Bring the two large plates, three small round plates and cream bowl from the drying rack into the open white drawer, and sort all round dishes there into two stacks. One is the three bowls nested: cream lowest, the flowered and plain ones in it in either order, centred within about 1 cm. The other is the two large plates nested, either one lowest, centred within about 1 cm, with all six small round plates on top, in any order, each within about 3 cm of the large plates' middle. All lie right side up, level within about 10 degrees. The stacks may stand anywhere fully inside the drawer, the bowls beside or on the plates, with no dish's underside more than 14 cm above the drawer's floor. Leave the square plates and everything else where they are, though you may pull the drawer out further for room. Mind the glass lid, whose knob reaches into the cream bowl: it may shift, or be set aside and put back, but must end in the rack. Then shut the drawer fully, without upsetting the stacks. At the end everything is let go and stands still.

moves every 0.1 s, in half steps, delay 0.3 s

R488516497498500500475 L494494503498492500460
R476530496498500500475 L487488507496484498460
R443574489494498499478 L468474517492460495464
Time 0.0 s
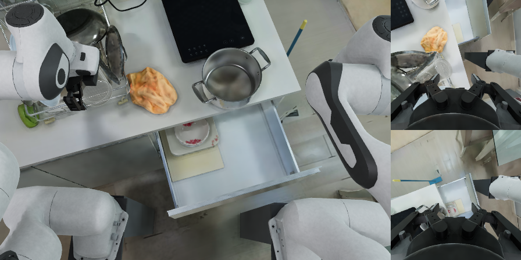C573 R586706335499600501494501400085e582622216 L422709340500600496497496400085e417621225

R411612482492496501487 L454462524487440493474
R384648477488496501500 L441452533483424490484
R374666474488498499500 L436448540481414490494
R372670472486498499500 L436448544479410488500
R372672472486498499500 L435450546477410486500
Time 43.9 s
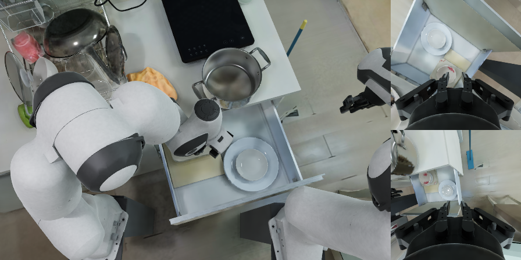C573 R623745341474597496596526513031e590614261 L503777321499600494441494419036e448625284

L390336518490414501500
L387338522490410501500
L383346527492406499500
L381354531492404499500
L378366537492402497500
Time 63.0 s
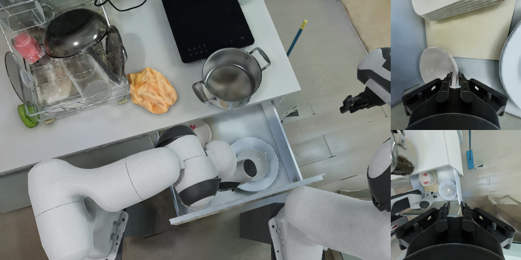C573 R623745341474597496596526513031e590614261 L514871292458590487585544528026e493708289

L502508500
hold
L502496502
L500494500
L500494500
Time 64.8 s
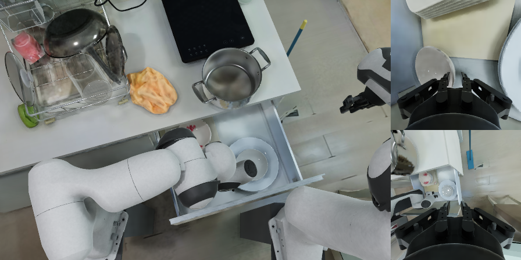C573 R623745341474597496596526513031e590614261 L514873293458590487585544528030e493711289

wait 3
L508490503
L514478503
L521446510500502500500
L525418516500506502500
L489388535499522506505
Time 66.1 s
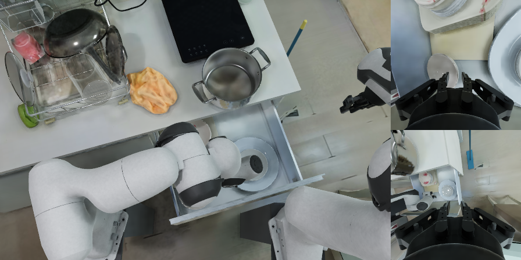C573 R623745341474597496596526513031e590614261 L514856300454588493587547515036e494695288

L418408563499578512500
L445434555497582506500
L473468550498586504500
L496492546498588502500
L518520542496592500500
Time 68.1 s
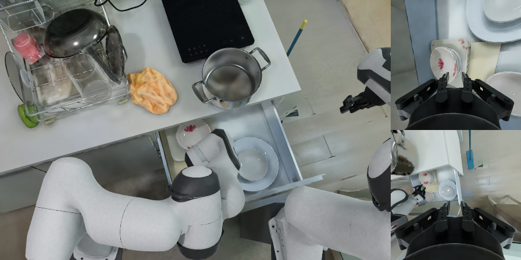C573 R623745341474597496596526513031e590614261 L503842328481584550526554420036e500691258

L500512500
L502504500
hold
L502494500
L500494500
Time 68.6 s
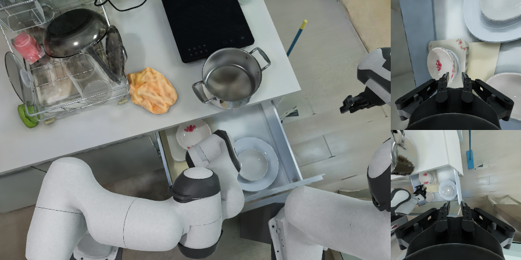C573 R623745341474597496596526513031e590614261 L503846328483585550525553419036e500694258

L498494500
L498494498
L498494498
L498494498
L498494496
L498494496
L498496496
L496496496
L496498498
L496498498
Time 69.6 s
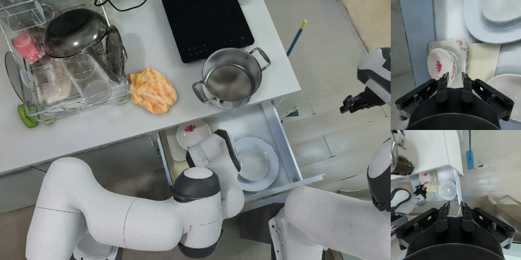C573 R623745341474597496596526513031e590614261 L504846329483585550525553419036e500695258

hold
hold
hold
hold
hold
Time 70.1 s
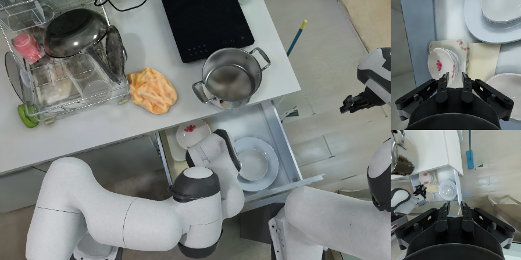C573 R623745341474597496596526513031e590614261 L504845328483585550525553419036e500694259

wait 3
L499512508
L497522514
L494540526498500500500
L493558535
L494568538
L495572536
L497566528
L502560522
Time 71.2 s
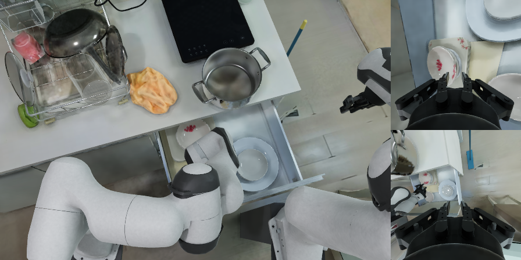C573 R623745341474597496596526513031e590614261 L502848331482585549526552419036e500697262

L506548517
L509540513
L509532509
L509526507
L508522505500502496491
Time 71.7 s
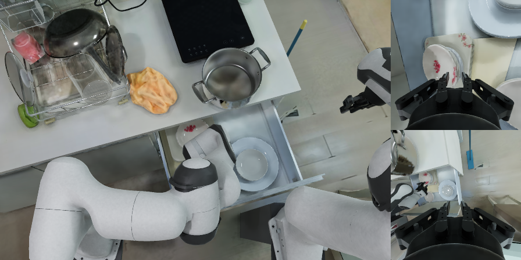C573 R623745341474597496596526513031e590614261 L500855335481585549525552418036e500703265

L506520505500500496491
L506520505500500498494e496524500
L505518507
L503518506
L502514504
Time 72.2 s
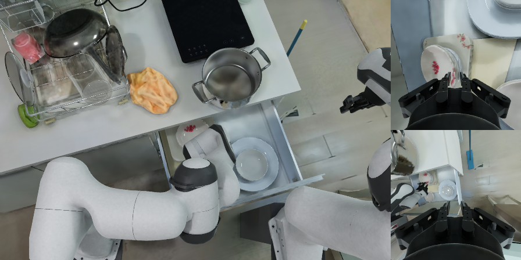C573 R623745341474597496596526513031e590614261 L501856335482586548525552418026e499705266

L502508502
hold
L504496502
L502494502
L500494502500500500473
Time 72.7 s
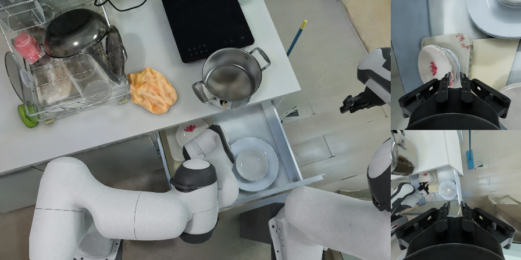C573 R623745341474597496596526513031e590614261 L501859335482586549525552418026e499707266

L500494500500500500473
L498496498500500500478
L498496498500500500487
L498494502502500500490
L498494502502500500490
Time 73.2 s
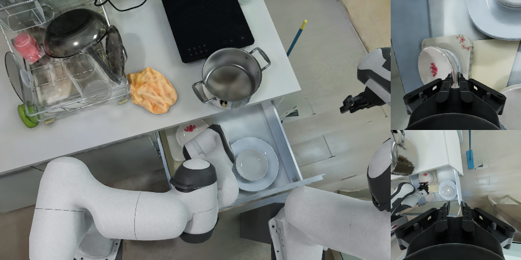C573 R623745341474597496596526513031e590614261 L502859336483586548525551418010e499708266

L498492502502500500490
L498492504
L498492504
L498494502
L498496502
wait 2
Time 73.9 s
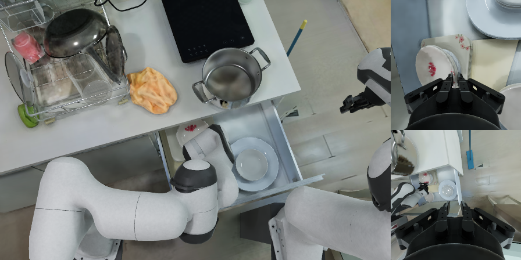C573 R623745341474597496596526513031e590614261 L501858336483586549525551418010e499708265

hold
hold
hold
L500492498
L502486496
L503466494
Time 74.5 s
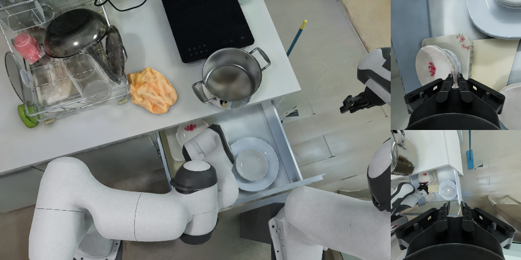C573 R623745341474597496596526513031e590614261 L501858336483586549525551418010e499708265

L503450492
L505440484502486502490
L508438477502474502490
L511448465502454502490
L514458455500438504490
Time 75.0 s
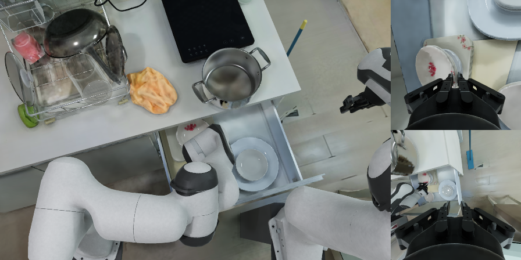C573 R623745341474597496596526513031e590614261 L501855336483586549526552418010e499704265

L515468449498426504490
L517474447495422506490
L523478448493418505490
L529484448494418503490
L534490443494418503490
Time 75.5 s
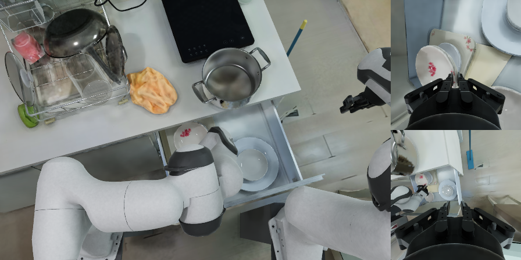C573 R623745341474597496596526513031e590614261 L503849328466584543555555436010e499692274

L536492437496416502490
L539496423498416498490
L542500412498414496490
L544508398497420492490
L545512390495426489490
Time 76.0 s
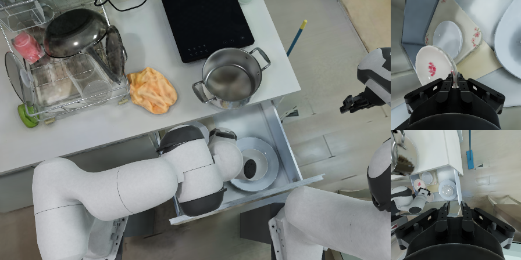C573 R623745341474597496596526513031e590614261 L506848317449584518579554472010e496688283

L540514397495438489490e497508508
L537516407495448489490e500508504
L532512433497462492490
L527508450497474492490
L521502470497484494490
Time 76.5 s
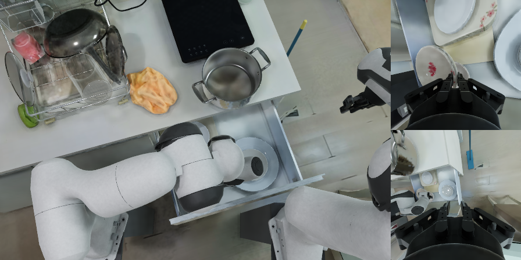C573 R623745341474597496596526513031e590614261 L511851298451587496587549510010e496689284

L518498484496490496490
L517496492496494498490
L517494492496496498490
L517494494496496498490
L517494494496496498490
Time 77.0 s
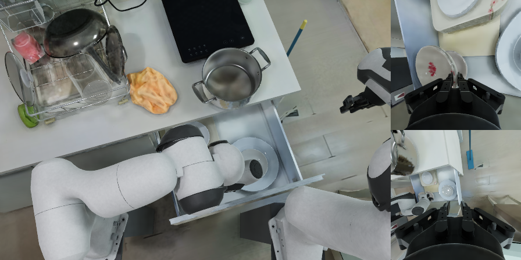C573 R623745341474597496596526513031e590614261 L512852292454588492586547519010e496690284

L517494494496498498490
L515494495
L510496499
L504496500
L500496502
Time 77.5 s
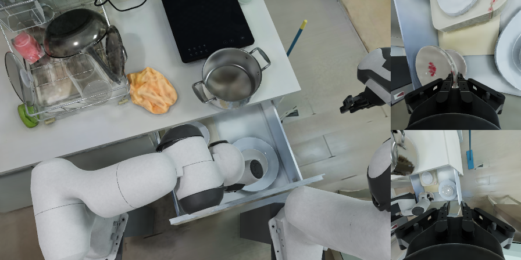C573 R623745341474597496596526513031e590614261 L514852291455589491586546519010e496690284

L498496500
L498496500
L498496500
L498496500
L498496500
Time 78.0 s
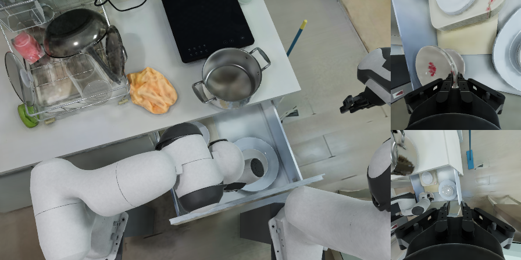C573 R623745341474597496596526513031e590614261 L515852291455589489587546520010e496690285

hold
hold
hold
hold
hold
L498512502
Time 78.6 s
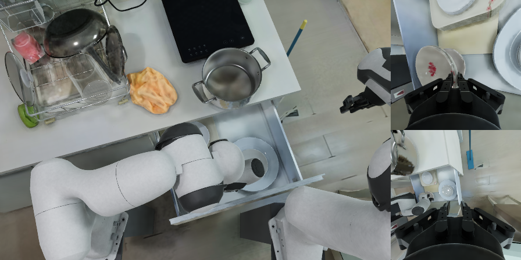C573 R623745341474597496596526513031e590614261 L515852291455589489586546520010e496690285

L500522502500500498490
L500544500
L502564500498500498490
L504576500
L504580500
L506572501
L506562503
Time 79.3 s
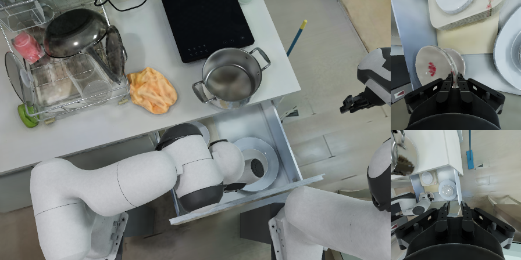C573 R623745341474597496596526513031e590614261 L514855291454588489586547519010e496692285

L508550503
L508540503
L508530503
L506524503
L504522500498498496520
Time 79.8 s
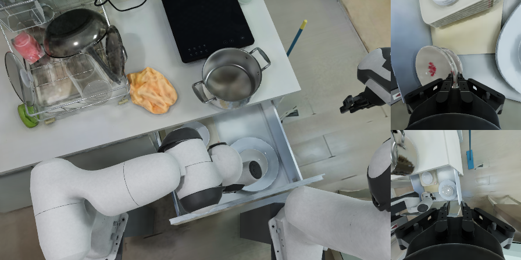C573 R623745341474597496596526513031e590614261 L514862291455588489586547518010e496700285

L502520500498498498520
L500520500498498498520
L500520500498498498510
L500520498
L500516498
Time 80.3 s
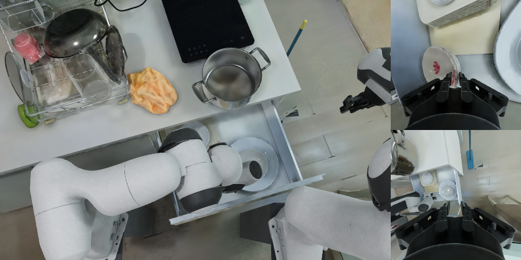C573 R623745341474597496596526513031e590614261 L515863291455589489587546518029e496701285

L502512498
L504506498
L506502501
L506500501
hold
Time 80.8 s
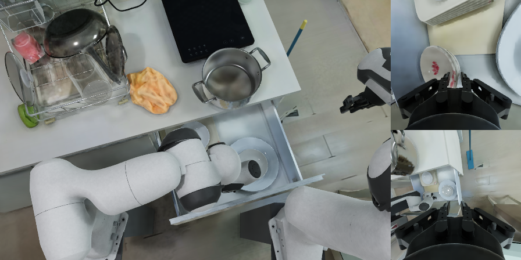C573 R623745341474597496596526513031e590614261 L514865291455588488586547519030e495703286

hold
hold
hold
hold
L496498500
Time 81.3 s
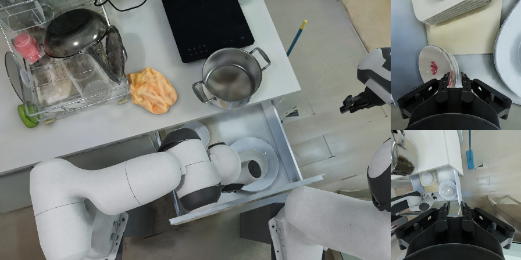C573 R623745341474597496596526513031e590614261 L515866291456589488587546519030e495703286

L496498500
L496498500
L496498500
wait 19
L506488501
L512478503
L526446506
L535418511
L522380520500502498500
